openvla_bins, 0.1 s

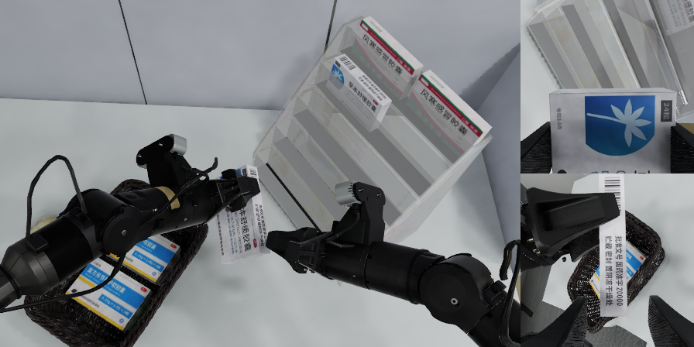R 35 90 630, -74 -11 66, 64 15 75, 43. L -40 30 695, 59 -10 80, 75 -30 -59, 72. Camera 897, 4 -50 -86

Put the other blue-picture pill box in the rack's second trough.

128 128 128 128 128 128 112 128 128 128 128 128 128 180
